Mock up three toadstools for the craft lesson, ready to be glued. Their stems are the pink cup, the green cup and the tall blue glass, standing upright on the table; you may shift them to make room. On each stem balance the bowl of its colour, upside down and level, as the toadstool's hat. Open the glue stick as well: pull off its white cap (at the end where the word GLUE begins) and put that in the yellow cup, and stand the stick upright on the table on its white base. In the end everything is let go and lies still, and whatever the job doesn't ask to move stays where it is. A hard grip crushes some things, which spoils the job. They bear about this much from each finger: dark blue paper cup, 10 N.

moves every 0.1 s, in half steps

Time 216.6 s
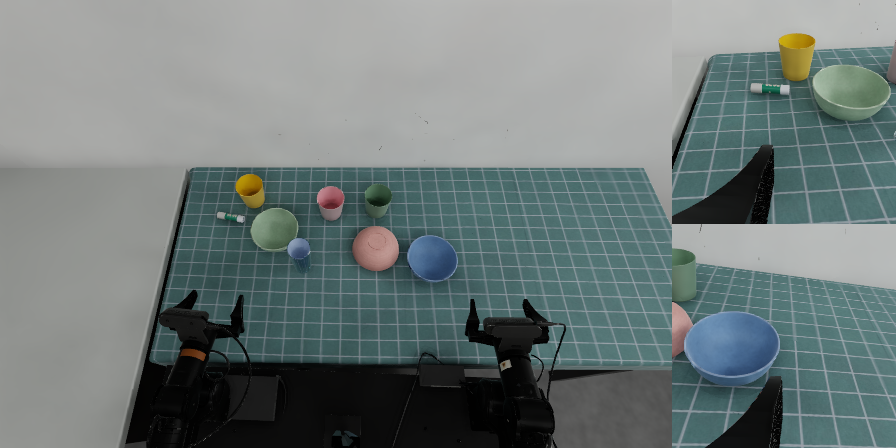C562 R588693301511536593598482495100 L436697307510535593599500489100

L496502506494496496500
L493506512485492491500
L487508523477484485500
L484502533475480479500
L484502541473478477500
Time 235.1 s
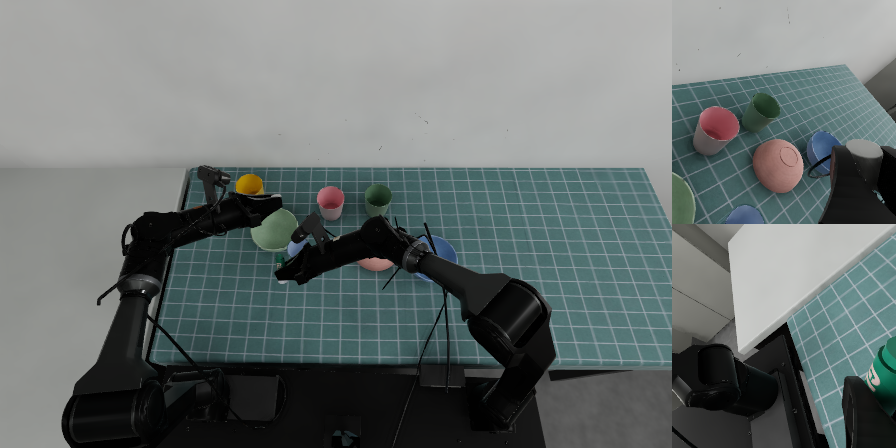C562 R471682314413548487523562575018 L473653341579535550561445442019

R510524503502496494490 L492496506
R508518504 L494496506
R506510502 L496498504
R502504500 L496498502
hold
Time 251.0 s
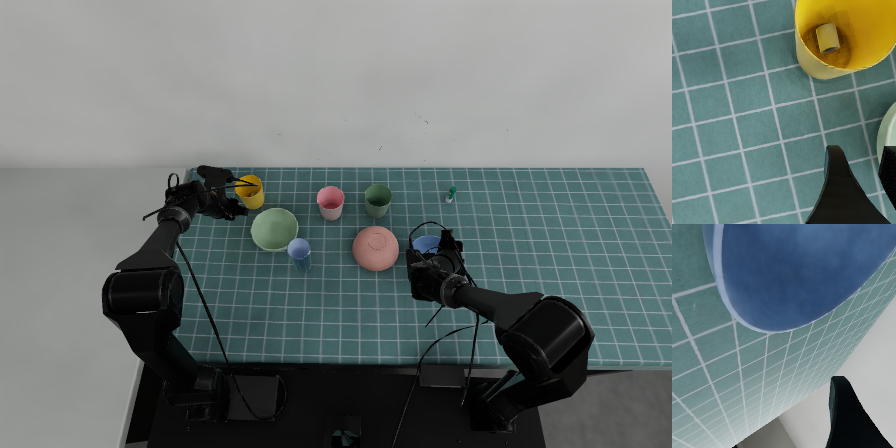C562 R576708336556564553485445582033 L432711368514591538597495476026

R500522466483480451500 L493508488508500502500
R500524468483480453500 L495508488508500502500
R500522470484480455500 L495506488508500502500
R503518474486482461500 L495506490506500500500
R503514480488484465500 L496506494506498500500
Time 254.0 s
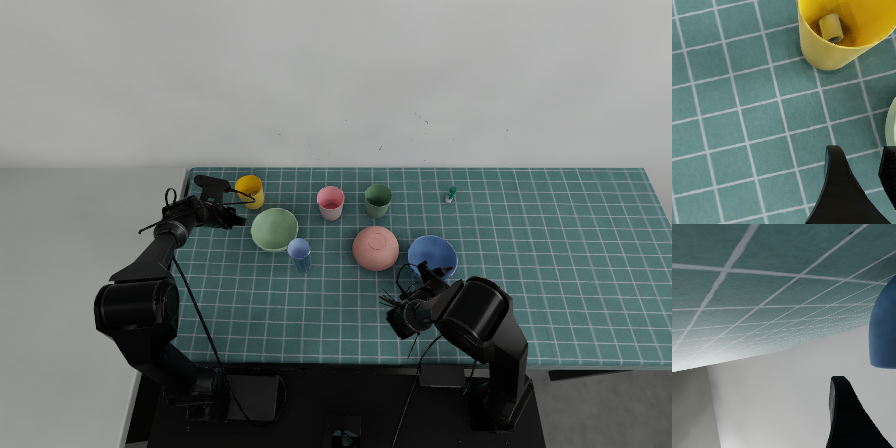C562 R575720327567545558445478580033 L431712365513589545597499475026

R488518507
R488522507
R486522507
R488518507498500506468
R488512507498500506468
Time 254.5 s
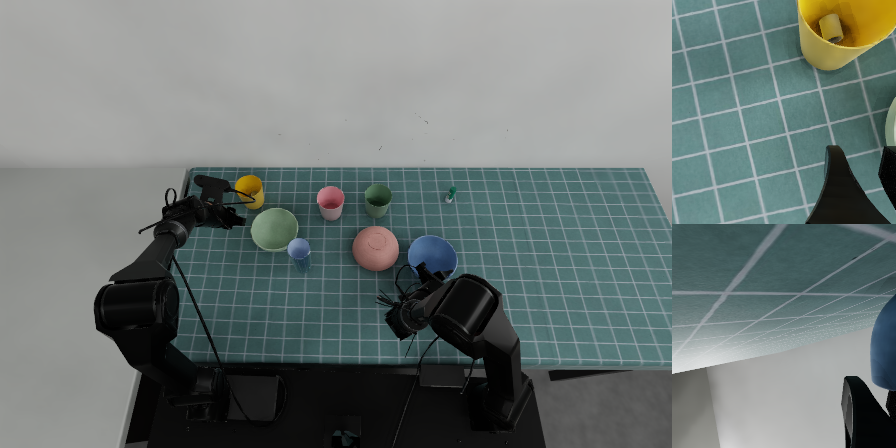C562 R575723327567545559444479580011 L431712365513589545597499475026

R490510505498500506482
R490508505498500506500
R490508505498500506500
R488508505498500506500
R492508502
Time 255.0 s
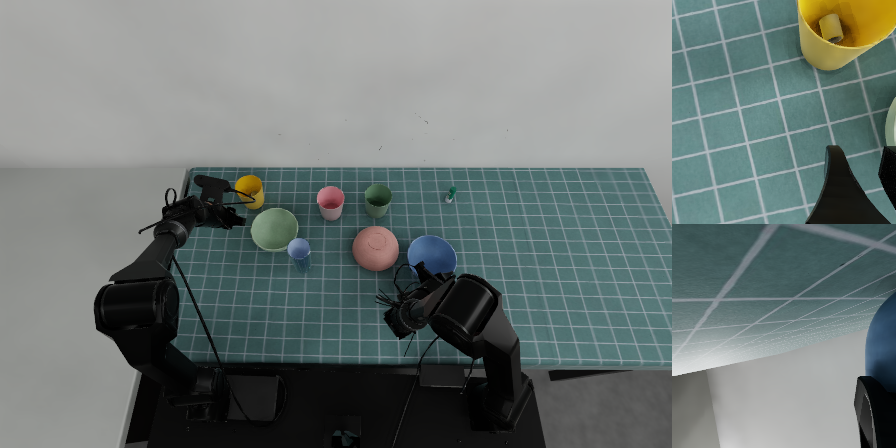C562 R574723328567545559445478580004 L431712365513589545597499475026

R494508500
R496506498
R496506498
R498506498
R498506498
R498506498
R498504498
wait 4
R500488500
R500474498
R484466495505500514497
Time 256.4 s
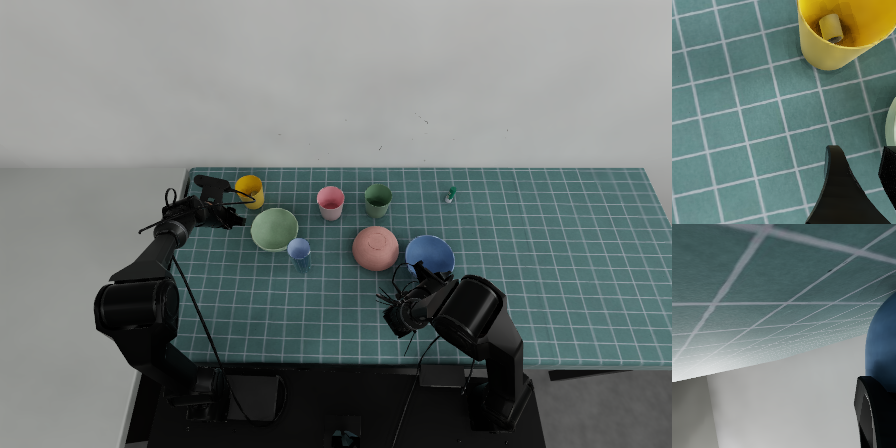C562 R572723327565549558445477581004 L431712365513589545597499475026

R470460492513502527497
R461454488520506535497
R459448486522508539497
R461450484522510541497
R461452482520510541497
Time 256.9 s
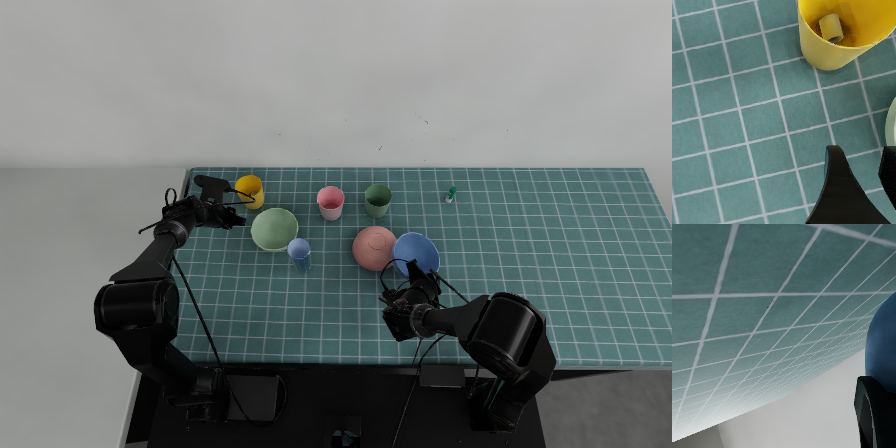C562 R561718325549562561455458579004 L431712365513589545597499475026

R459456482518510543497
R459458480516510543497
R455458480512510543497
R453460480510510544497
R449460481508508546497
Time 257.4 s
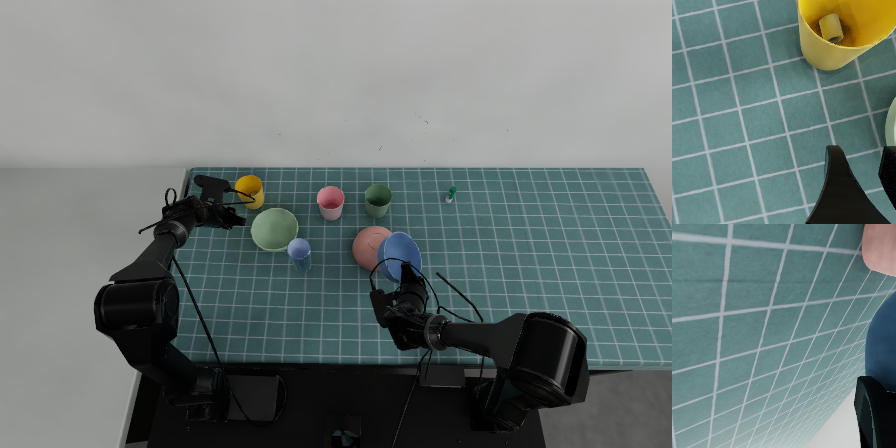C562 R550713321530572563472444578004 L431712365513589545597499475026

R443458483509508548497
R437456483507508550497
R433454482505508548497
R431454482501506548497
R429454480499506548497
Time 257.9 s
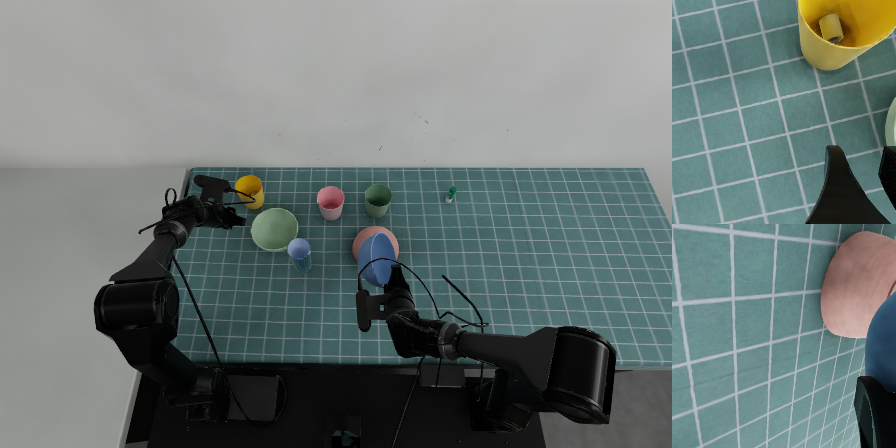C562 R533708316502579562494438579004 L431712365513589545597499475026

R455464488500506532497
R455464488500506532497
R449462487498506534497
R457464490498506530497
R447462489496504532497
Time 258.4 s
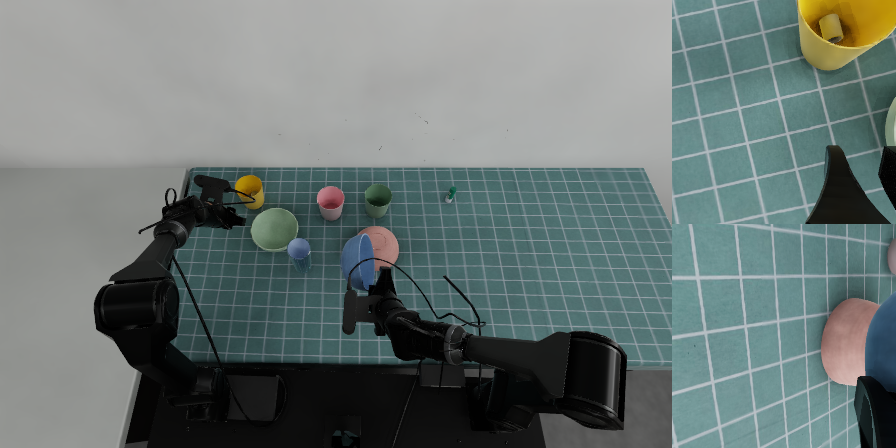C562 R521703312483579558507442581004 L431712365513589545597499475026

R441460487494504534497
R449464489496504530497
R445462489494502532497
R439460487492502532497
R445462489492502530497
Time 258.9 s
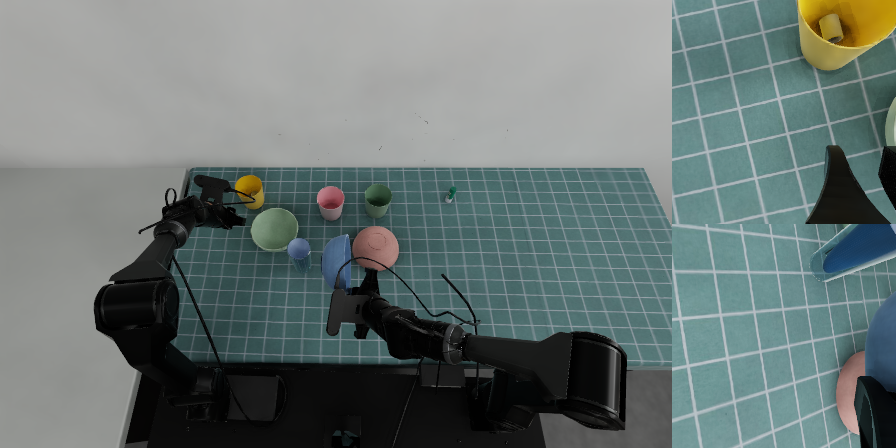C562 R509699309466578553516449585004 L431712365513589545597499475026

R439464489490502531497
R433470490488502531497
R439474491489502527497
R435478489488500529497
R429482490486500529497
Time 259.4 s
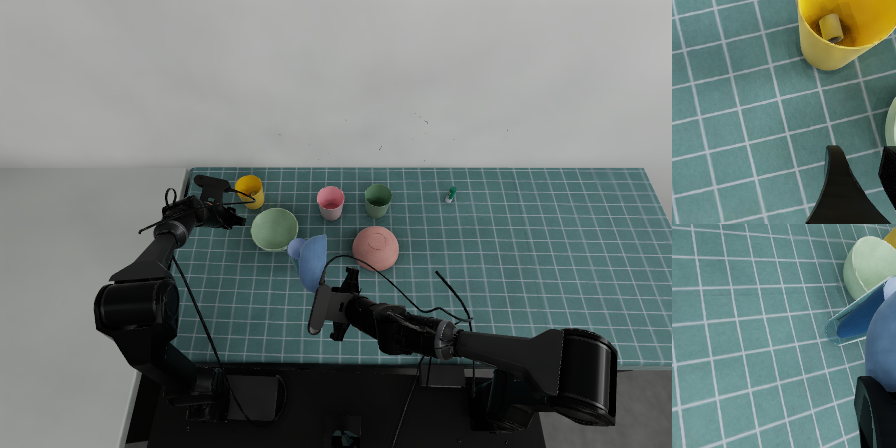C562 R494694306448572546523460589004 L431712365513589545597499475026

R438484493485500527497
R434486496483500527497
R428490496480500529497
R440492501483502525497
R436498505479504527497
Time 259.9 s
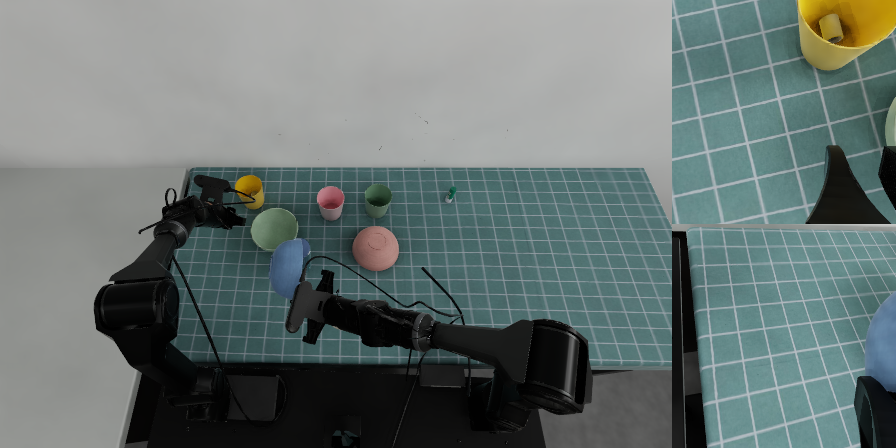C562 R478693303432565534526477594004 L431712365513589545597499475026

R432504508476504529497
R446504509481502523497
R446510509479502523497
R441516511475502527497
R435526514468504530497
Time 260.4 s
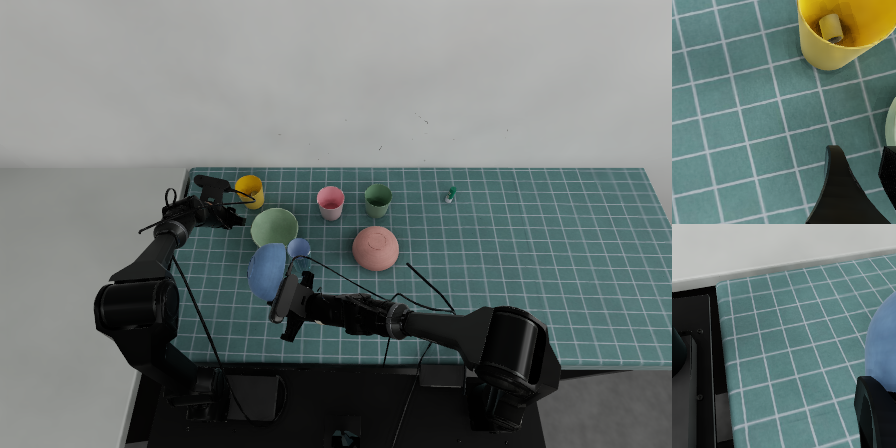C562 R464697302419555523526499596004 L431712365513589545597499475026

R439532513464504532497
R447536513460504530497
R455538512459504528497
R462538510459504526497
R468536510461504524497
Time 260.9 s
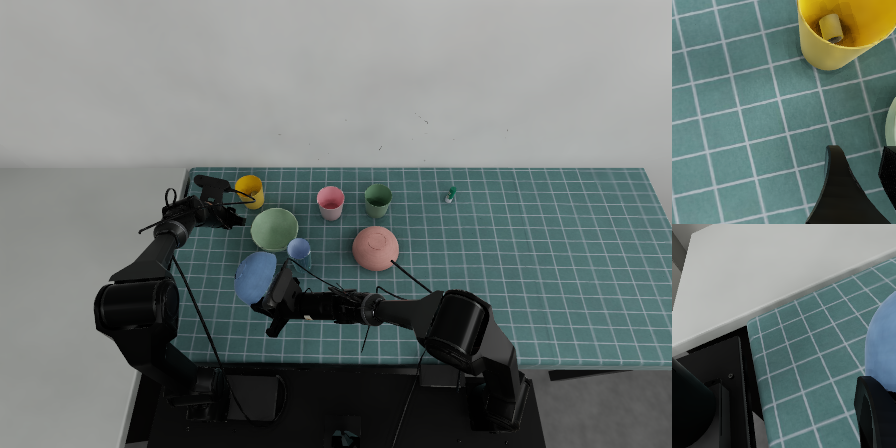C562 R453707303410542510525532591004 L431712365513589545597499475026

R480522509473504517497
R486518509475504515497
R488516509475504515497
R488518509475504513497
R493512510482504509497
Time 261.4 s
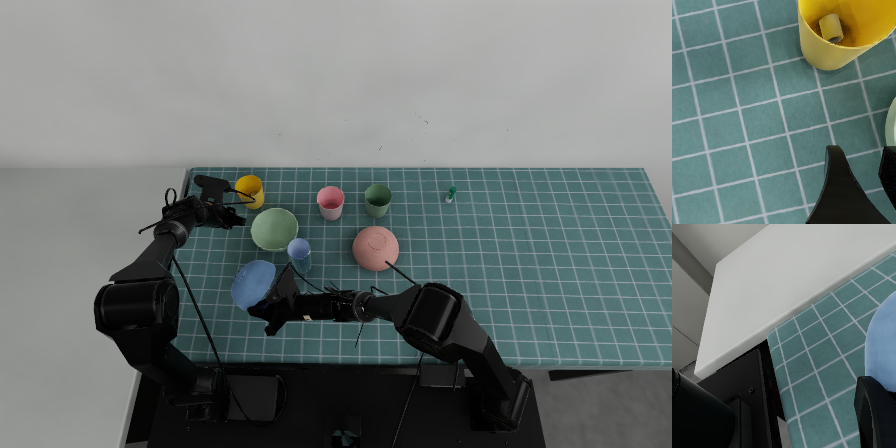C562 R450713302406533504521551583004 L431712365513589545597499475026

R495508510484504507497
R497508510486504507497
R497510510484504507497
R496512508482504507497
R496512508482502507497
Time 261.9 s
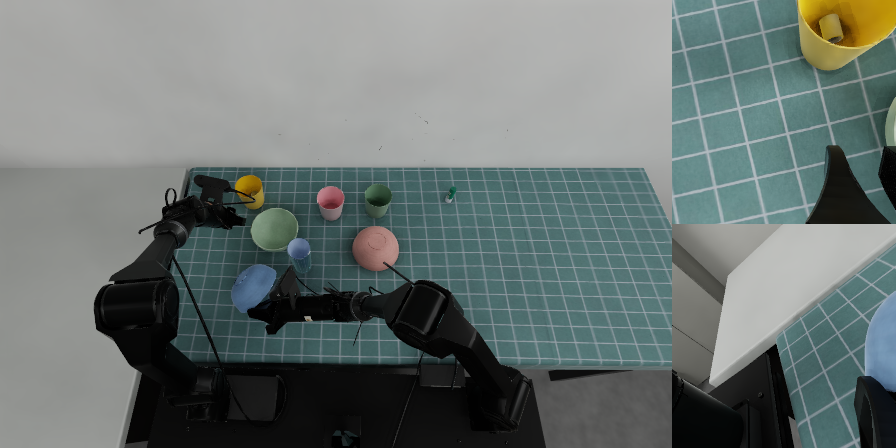C562 R449716302404528501518561577004 L431712365513589545597499475026

R499506510486502505497
R499500510494502502497
R498498508
R498496508
R500496506
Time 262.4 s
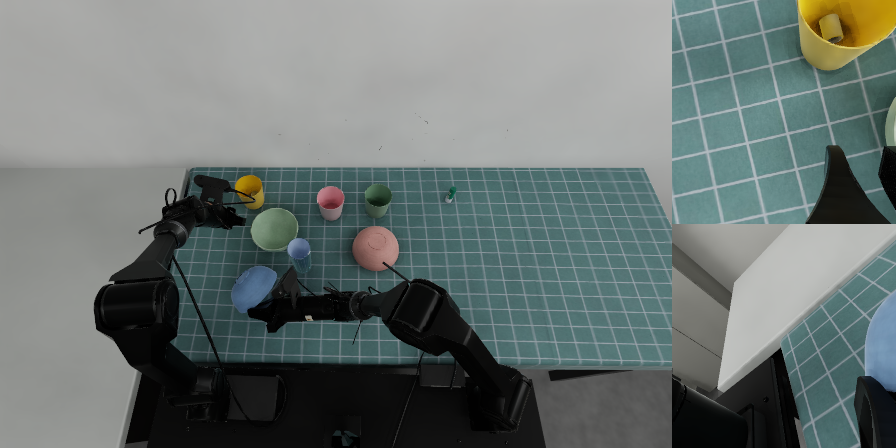C562 R449717302403525500517565574004 L431712365513589545597498475026

R500498506
R500498506
R500498506
R500500506
hold
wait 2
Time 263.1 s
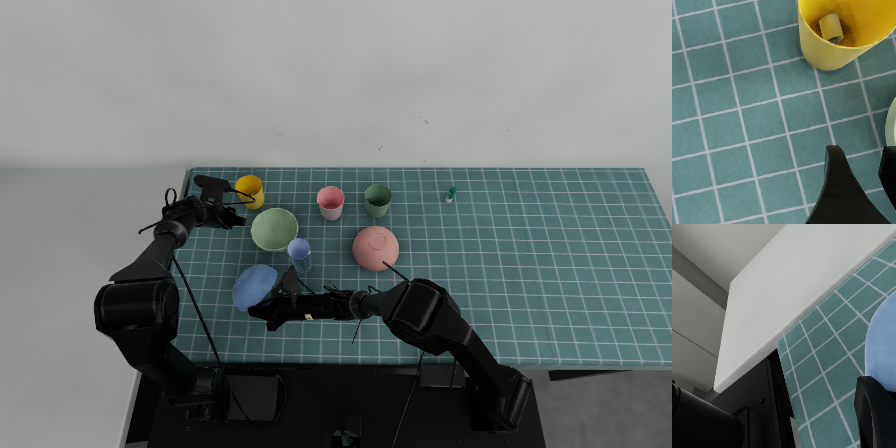C562 R449718303403526501518565574004 L431712365513589545597498475026

R500496500
R500494500
R500496500
hold
hold
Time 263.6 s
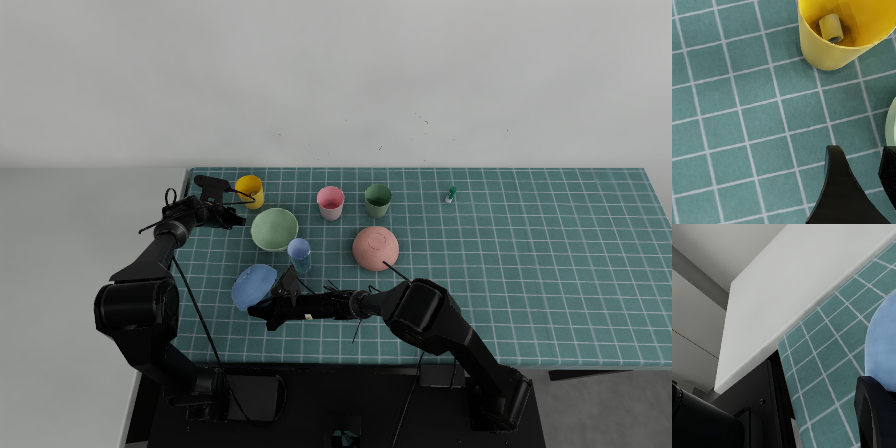C562 R449717303403526501518564574004 L431712365513589545597498475026

hold
R500502498500500500514
R500502500500500500511
R506516494512498497507
R511528487524494497500
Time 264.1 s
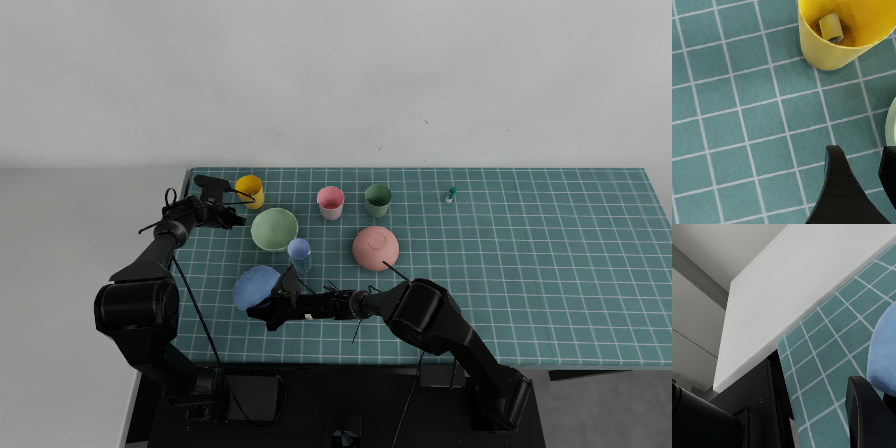C562 R449717303403526501518562577014 L431712365513589545597498475026

R513540481534492496500
R515548479536492496500
R515556481536492496500
R515558479536490494500
R513558479536490494500
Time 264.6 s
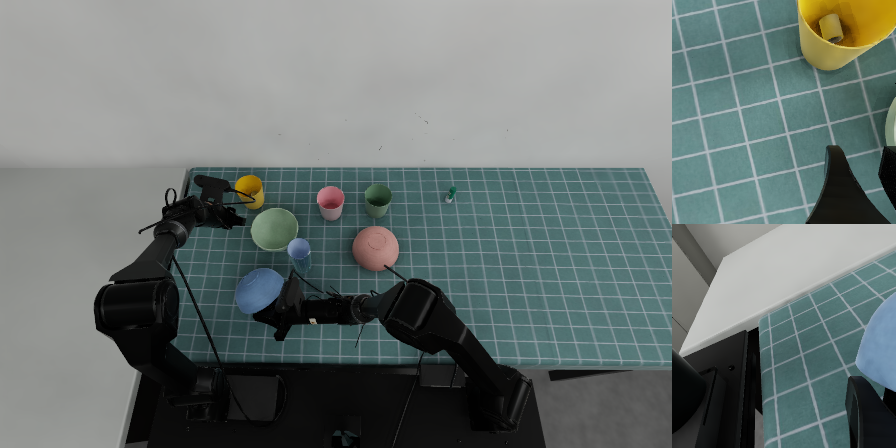C562 R452723302404527502513539591014 L431712365513589545597498475026

R511556479536490494500
R511556481536490496500
R511556483534490494500
R509544485524492497500
R511530479510496497500
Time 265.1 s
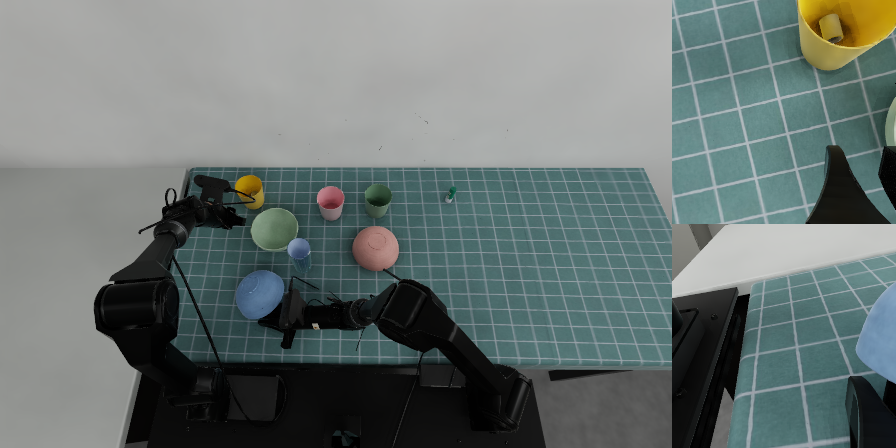C562 R453730301404529502507516598014 L431712365513589545597498475026

R511520473
R510516471
R510512471
R510510471
R511506473
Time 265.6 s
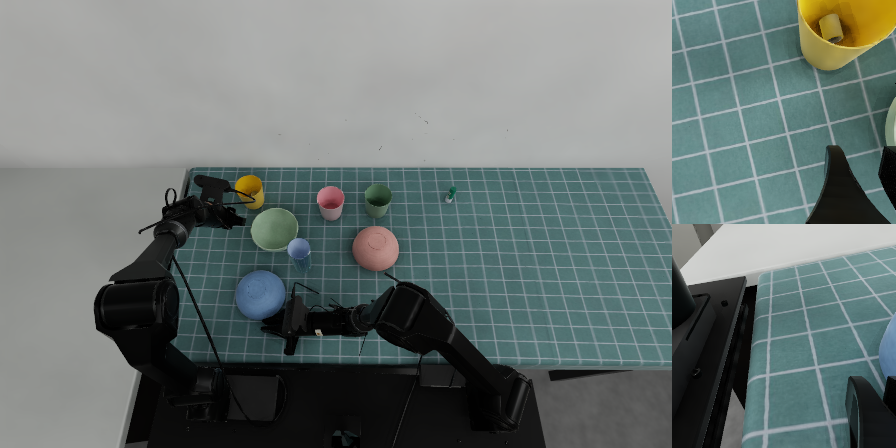C562 R455732297405530502507516598014 L431712365513589545597498475026

R509504475
R505502482
R503502488
R503502490
R503502490
R503502490
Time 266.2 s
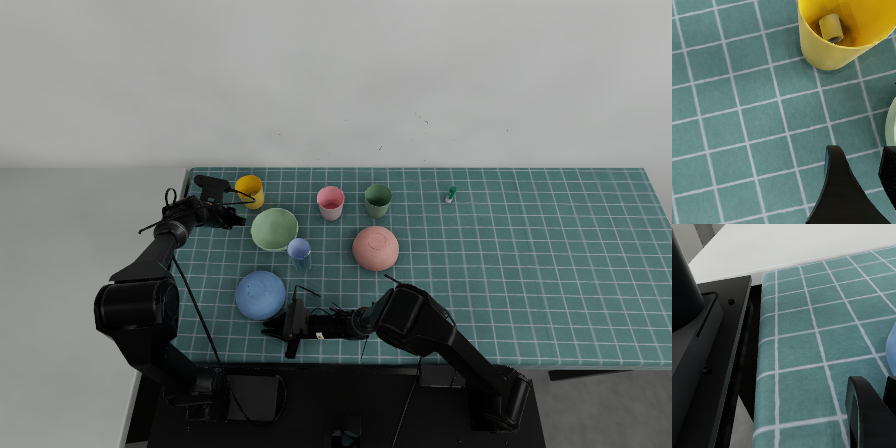C562 R456732295404529502507516598014 L431712365513589545597498475026

R503504490
R502502492
R502502496
hold
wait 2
R506490500
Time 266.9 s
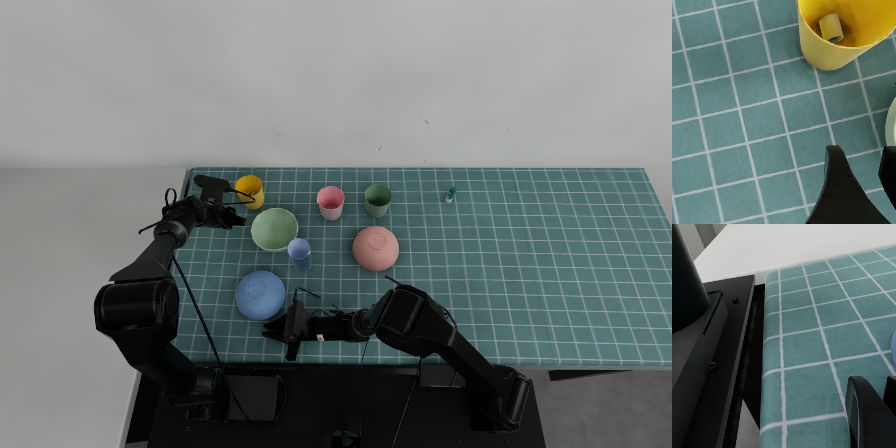C562 R456732294404529502507517598014 L431712365513589545597498475026

R514478499
R520468505507508490500 L504502470496510500500
R523464509515516481500 L507504438490520499500
R517480509513516481500 L507502446492518498500
R521494515513518473507 L509500437490522497507
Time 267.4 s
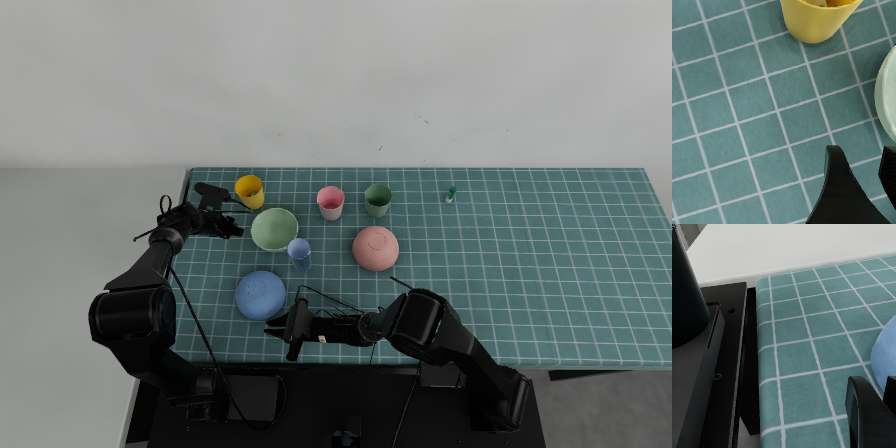C562 R459725295407535510514510599015 L431713357517590540594497467027

R525502523514520467507 L510500429490526495507
R523506521510514471500 L509498441490520495500
R525506523508514470522 L509502435490524495526
R531506524506516466522 L508504427488528493526
R529506520504514470511 L508504433490526495514
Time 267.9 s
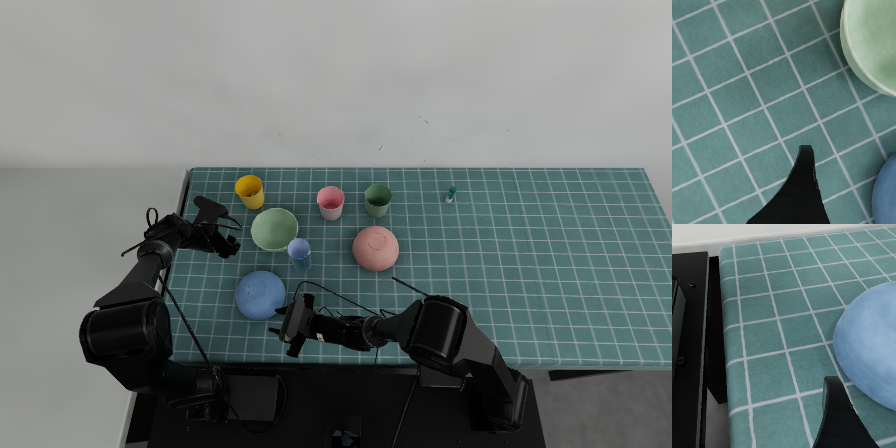C562 R464724299416550523525498597041 L432714345525592531588492453057

R529506522500514470525 L512508427489530491531
R529506524496516468525 L512512421489534491530
R525504519497514472513 L510510429491530490516
R519502523493514474512 L514514425491534488514
R515504525489514475511 L516520421491538484513
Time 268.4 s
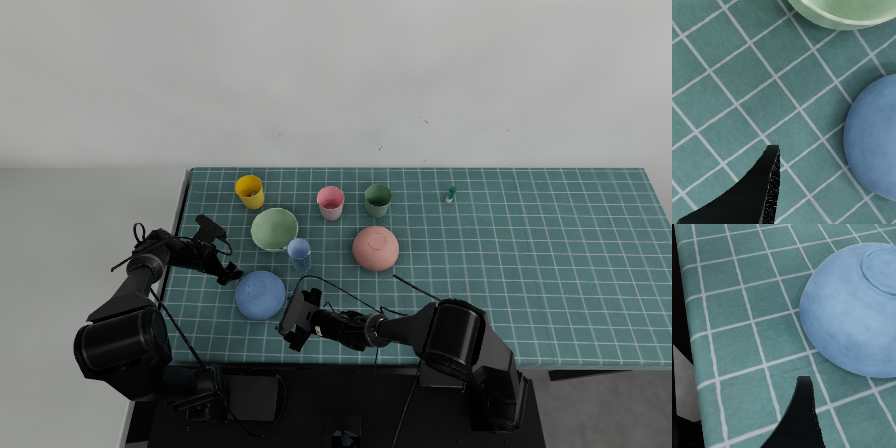C562 R469724303430565529533494594072 L433717331535592519576483438096

R509504522489512481506 L515516437493532486506
R503510526487510481500 L519522441495532486500
R500514530487508481500 L519528445495530486500
R500516532487506481500 L519530445495530486500
R500528528487502481500 L520532453493526488500
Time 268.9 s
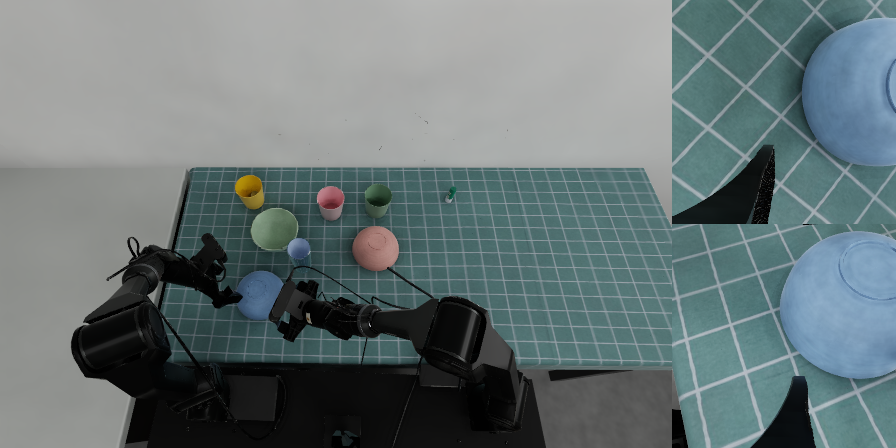C562 R468724308439574528538496592075 L435722320544589508561477424099

R499534524487498481500 L520528463495522490500
R497534520489494483500 L518526471496518492500
R499530518489494487500 L515522477496514492500
R499526514491494490500 L511518481496510494500
R499524510491494490500 L509516483498508496500
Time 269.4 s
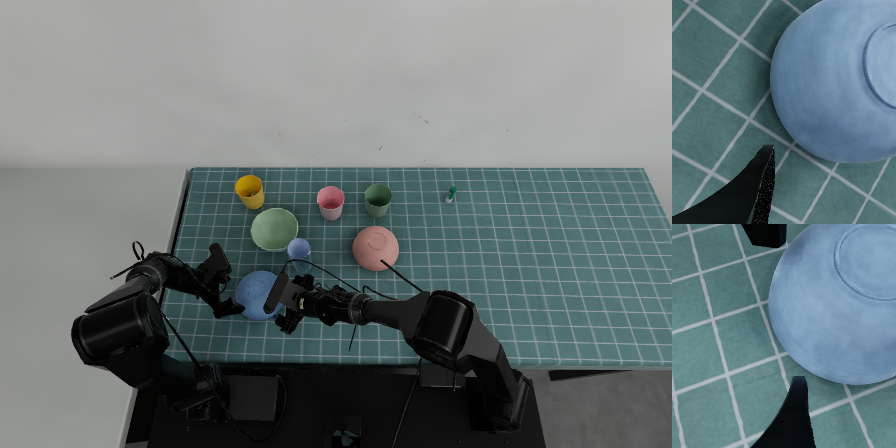C562 R466728311444579523535497594075 L437727315548588502551473418099

R497522510491496490500 L509516483498508496500
R499520510491496490500 L509516485498508496500
R501520510491498490500 L509514485498508496500
R502518508494498492500 L507510490498506496500
R504516504496500494500 L506506492
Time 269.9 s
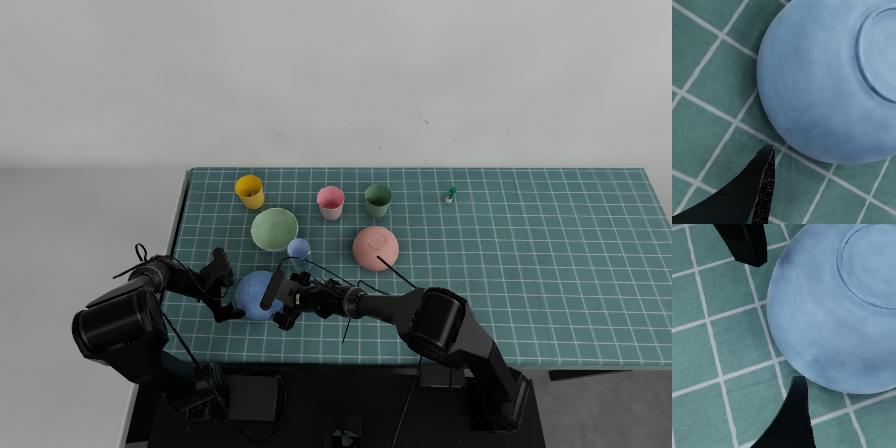C562 R465730312446582520532499595075 L438729313549587499547473416099

R506512504496500496500 L506504494
R506512504496500496500 L506502494
R506512504496500496500 L506502494
R506512502496500496500 L506502494
R504510502 L504502496
